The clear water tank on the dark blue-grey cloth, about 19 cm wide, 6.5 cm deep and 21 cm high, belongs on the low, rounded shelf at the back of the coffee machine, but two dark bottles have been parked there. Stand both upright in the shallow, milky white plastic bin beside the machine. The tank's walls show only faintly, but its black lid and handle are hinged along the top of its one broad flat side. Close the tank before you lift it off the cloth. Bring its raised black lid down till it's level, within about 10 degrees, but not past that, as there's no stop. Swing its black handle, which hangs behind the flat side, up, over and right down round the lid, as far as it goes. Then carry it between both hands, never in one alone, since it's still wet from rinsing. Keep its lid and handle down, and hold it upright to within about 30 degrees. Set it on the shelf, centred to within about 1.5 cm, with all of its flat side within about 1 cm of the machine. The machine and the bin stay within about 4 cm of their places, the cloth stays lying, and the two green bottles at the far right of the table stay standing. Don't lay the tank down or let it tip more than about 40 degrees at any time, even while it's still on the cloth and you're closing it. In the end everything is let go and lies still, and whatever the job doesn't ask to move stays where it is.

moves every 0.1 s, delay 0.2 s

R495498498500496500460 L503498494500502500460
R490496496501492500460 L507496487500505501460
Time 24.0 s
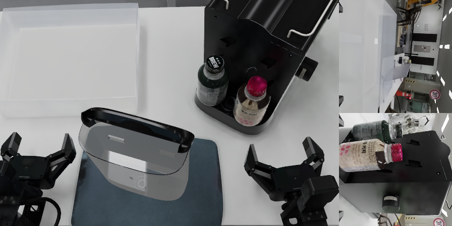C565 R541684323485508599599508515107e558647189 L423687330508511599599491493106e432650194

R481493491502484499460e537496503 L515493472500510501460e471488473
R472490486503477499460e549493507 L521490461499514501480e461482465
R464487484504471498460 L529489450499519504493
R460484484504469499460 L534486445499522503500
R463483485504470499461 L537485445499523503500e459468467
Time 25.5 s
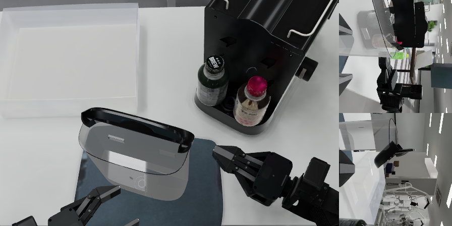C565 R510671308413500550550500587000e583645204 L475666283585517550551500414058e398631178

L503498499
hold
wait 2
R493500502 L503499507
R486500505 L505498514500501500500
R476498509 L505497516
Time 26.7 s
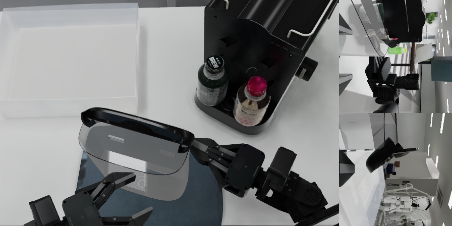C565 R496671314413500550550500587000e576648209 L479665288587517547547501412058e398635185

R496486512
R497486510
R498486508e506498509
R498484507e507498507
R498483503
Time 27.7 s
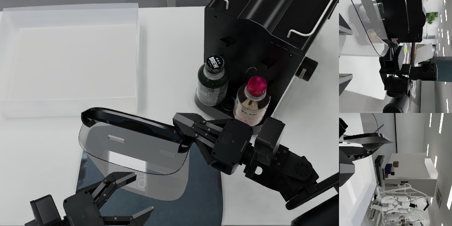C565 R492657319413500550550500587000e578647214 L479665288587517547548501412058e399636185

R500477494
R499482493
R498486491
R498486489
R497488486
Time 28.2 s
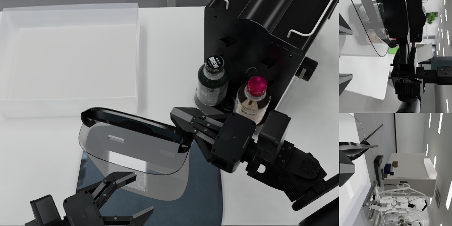C565 R491647316413500550550500587000e581646212 L479665288587517547548500412058e399636185

R496488483
R496492483
R496495483
R495499483
R494501482
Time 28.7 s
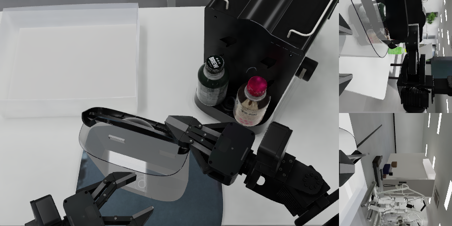C565 R490642309413500550550500587000e583645207 L479665288587517547548500412058e399636185

R494504482
R495506482
R495508483
R496508485
R496507487
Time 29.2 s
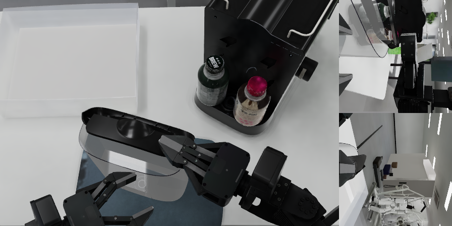C565 R487644301413500550550500587000e584643201 L479665288587517547548500412058e399636185

R496507488
R496506487
R496506486
R497506489
R498507493
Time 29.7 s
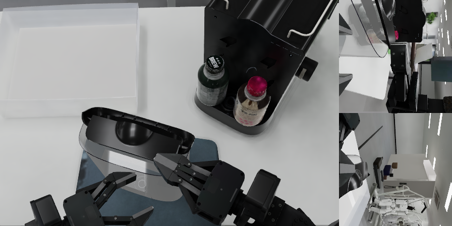C565 R485647295413500550550500587000e584642197 L479665288587517547548500412058e399636185

R500505497
R500502499
hold
hold
R507499496
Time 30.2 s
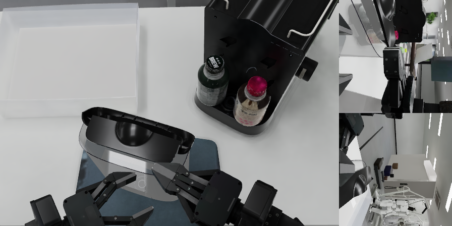C565 R485648293413500550550500587000e585641195 L479665288587517547548500412058e399636185

R514497492
R530500491
R541503491
R540514500500499500500
R534522509499498500500
R525532524500494499500
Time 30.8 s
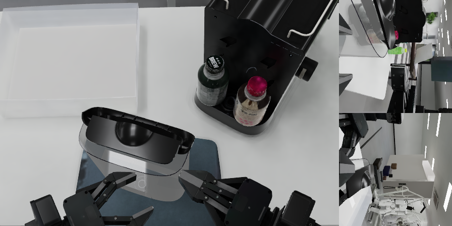C565 R498649290412499548548500588000e591637194 L479665288587517547548500412058e399636185

R518537535501491499500
R512535539501491499500
R508531536501492500500
R495521531501494500500
R483512526501497500500
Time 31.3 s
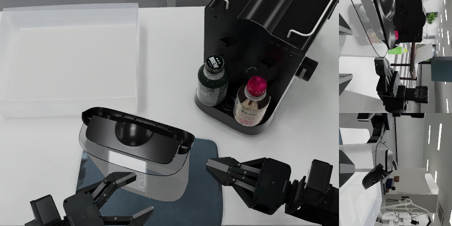C565 R507668303406500534534501594000e588642207 L479665288587517547548500412058e399636185

R471503519
R466499515
R468497512
R473497510
R485494508
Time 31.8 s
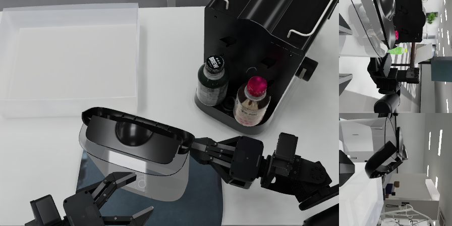C565 R494671312405500531531500595000e579647219 L479665288587517547548500412058e399636185

R494489507
R500485508500502500500
R503483508500504500500
R503482505501505501500
R503484502501505501500
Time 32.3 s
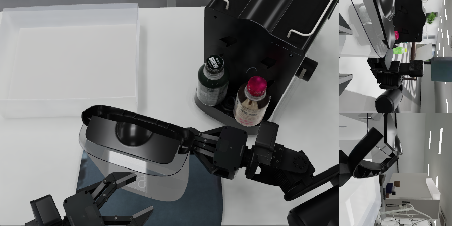C565 R491666316406501534534500594000e577648221 L479665288587517547548500412058e399636185

R501490499
R499494498
R499498499
hold
hold
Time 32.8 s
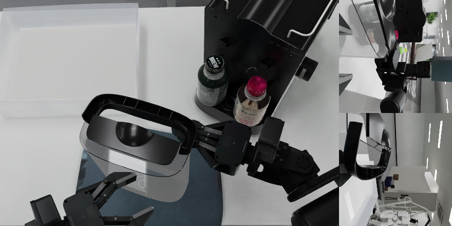C565 R492663317408500538538500592000e578647218 L479665288587517547547500412058e399636185

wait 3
R502493501500504500500
R503486501500507500500
R504482500500508500500
R505481501500509500500
R504481500500507499500
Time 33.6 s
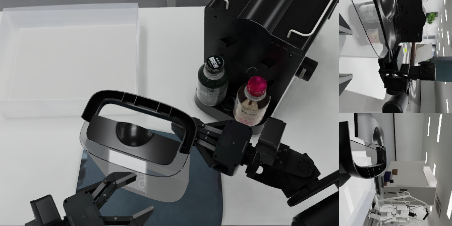C565 R492658317411499546546500589000e579647215 L479665288587517547548500412058e399636185

R502482498499505499500
R501484496
R500486494
R499487493
R497487490
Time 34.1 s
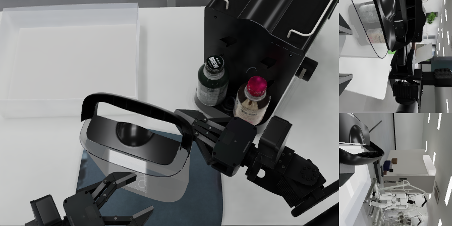C565 R492648316415500553553501585000e581646210 L479665288587517547548500412058e399636185

R496488486
R495490484
R495494484
R495497485
R495501484
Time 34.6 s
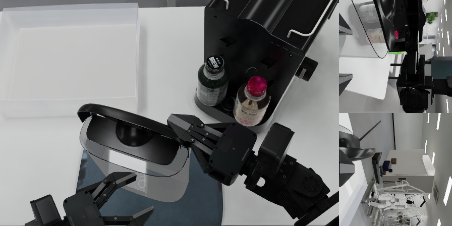C565 R490641310415499553553500585000e583645206 L479665288587517547548500412058e399636185

R494503483
R494506482
R494508482
R494510483
R495510485
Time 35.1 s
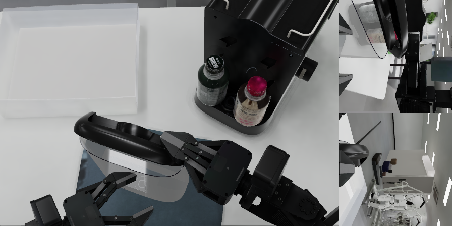C565 R488642302415499553553500585000e584643201 L479665288587517547548500412058e399636185

R495509487
R496508487
R496508487
R495509487
R496510490
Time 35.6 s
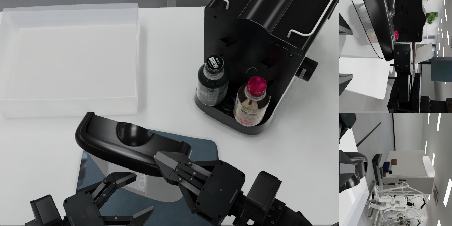C565 R485645295415499553553500585000e584642196 L479665288587517547548500412058e399636185

R498512494
R500508498
R500504499
R500502500
R500502500
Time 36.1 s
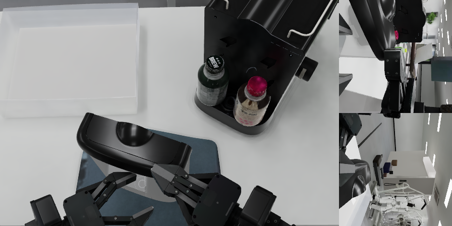C565 R484648293415500553553501585000e584641194 L479665288587517547548500412058e398635185

R500502500
R500502500
R500502500
R500502500
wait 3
R504497498 L494497494
R509493496 L489494489
R518487492499506500500 L488484487498501503500
R524483489499511500500 L489475489496501506500
R524490487497513500500 L496458496495500510500
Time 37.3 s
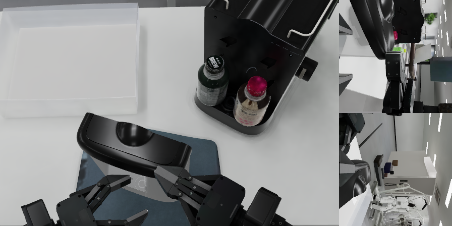C565 R488646292417500556556501583000e586639191 L476662285586519547548499412058e396633184

R523497490495515501500 L502448501493499513500
R520512496495517501500 L510450511494495512500
R518522502496517501500 L513459520496491512500
R514536509495516501500 L515470522498492508500
R512542513495515501500 L515476522500492505500e530536560
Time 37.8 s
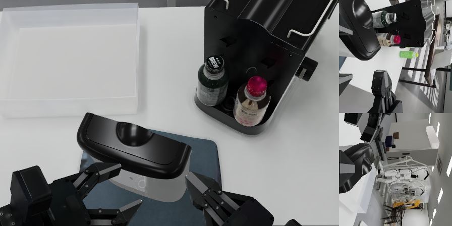C565 R499648289436505577577506564000e585633178 L477644288575544549556496417058e393633194

R508537513497511501500 L520486531498490504500
R506528513498509501500 L524494540497489505500
R505518510499507501500 L533500551497489504500
R502510507500504501500 L534509557496488505500
R501503504 L532521564494488506500e532492562
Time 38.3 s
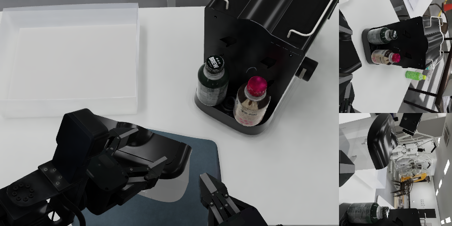C565 R504666294453510588588510546000e575637175 L486641304560554559571497430058e412647225

R501498503 L537526564494490505500e533490554
R500496502e507501505 L535525555496492504500
R500496502e508501505 L531524549496493504500
R499496501 L526521540496494504500
R500497501 L521516534497495503500e513484529
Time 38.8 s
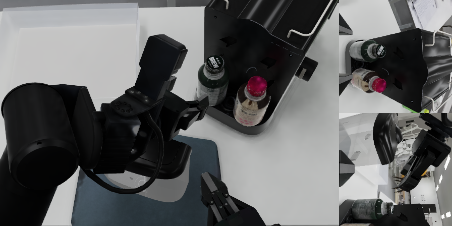C565 R504668295454510588589510545000e574638176 L501654334543564564584499445058e427644250

R501497501 L515511523498497502500e501485523
R501498501 L505508517500498503500
R501499501 L502504509
L501502502
hold
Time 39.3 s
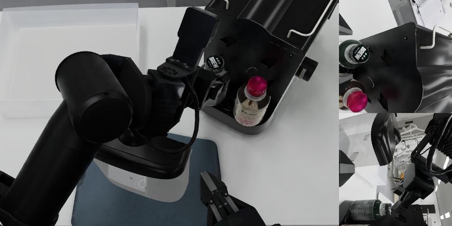C565 R504667295454509588589510545000e575638177 L508659345536568564587500450058e432639260

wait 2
L503505505
L506510510500499499500
L508516516
L511519519e498487516
L508515515e496486516
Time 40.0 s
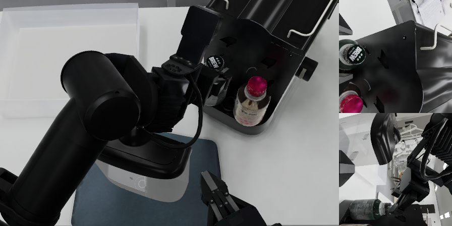C565 R504667296454509588589510545000e575638177 L510663349537567565587499451058e433637261

L501511512
L501505505
L500502501
hold
hold
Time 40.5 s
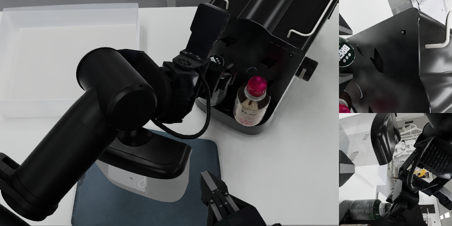C565 R504667296454509588589510545000e575638177 L513668353536567564587500451058e432634265

L500500501500500500460
L500500501500500500460
L500500500500500500460
L500500500500500500461
L500500500500500500461
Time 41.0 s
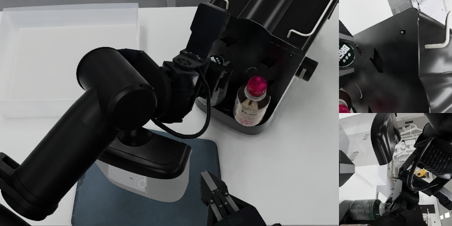C565 R504667296454509588589510545000e575638177 L512668353536567564587500451040e432634265

L500500500500500500461
L498492498
L496485496
L484477498500498499490
L472474501500496500490
L453476508501494500490e468493501
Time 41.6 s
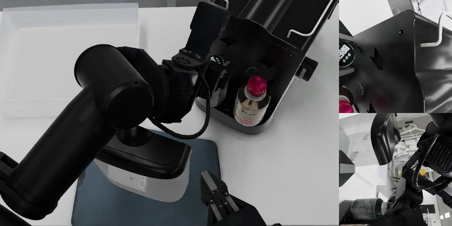C565 R504667295454509588589510545000e575638177 L511663351536568563587499451040e429633265

L443479511501493499490e459492499
L430481516502491501490
L432480513502492500490
L431484512501491501490
L430486512501491501490
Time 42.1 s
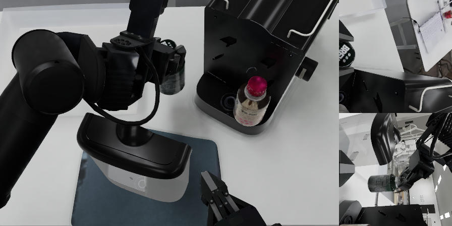C565 R504667295454509588589510545000e575638177 L483654355529568568592499462040e415631263

L430489512501491500490
L429491511501491500490
L430494510500491500490
L431496511500491500490
L440506510501492500490
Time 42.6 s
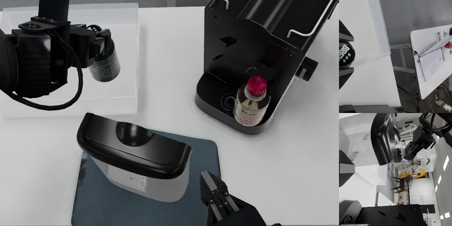C565 R504667295454509588589510545000e575638177 L448649361518568571597500476040e399627258

L448514508501493501490
L466531503499495501490
L478542502500497500490
L492550498
L495552497
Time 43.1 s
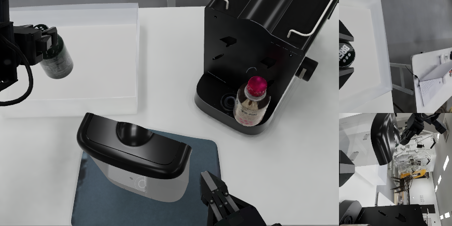C565 R504667295454509588589510545000e575638177 L427659365511567574599500485040e391625251

L499540497
L501531497
L500518500
L500513500
L500504501
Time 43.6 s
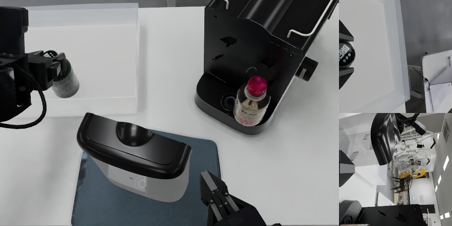C565 R504667295454509588589510545000e575638177 L426678364511568573599500485040e392629247

hold
hold
hold
L500500500500500500519
L500500500500500500519
L500500500500500500517
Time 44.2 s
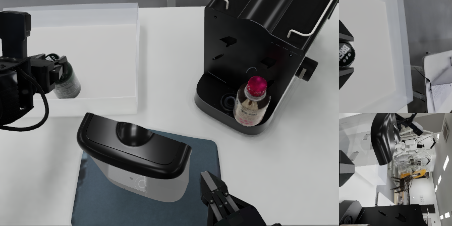C565 R504667295454509588589510545000e575638177 L426679364511567573599500486041e392630247

L500500500500500500505
hold
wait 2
L500493496
L499487493
L501476488
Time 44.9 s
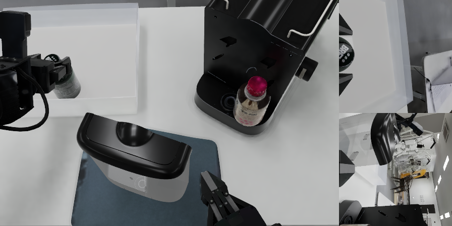C565 R504667295454509588589510545000e575638177 L427679364511567573599499486058e392629247

L505469483
L523470485501501501500
L537476488501502501500
L555478488501504499500
L560475489502504499500
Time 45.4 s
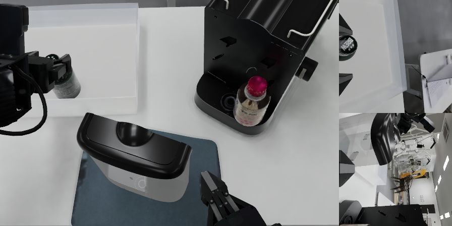C565 R504667295454509588589510545000e575638177 L435666356511568573599501485058e393630246

L565475488502504499500
L565475488502504499500e540516515
L565475488502504499500e543514515
L565475488502504498500
L566477487502505499500
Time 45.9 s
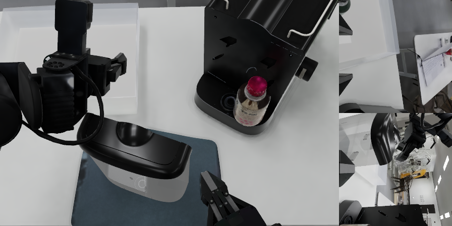C565 R504667295454509588589510545000e575638177 L465655350514566574598501480058e409637252

L566479486502505499500
L568483485502506499500
L567487484501506499500e530495516
L564496483502506500500e522493513
L561503483503507501500
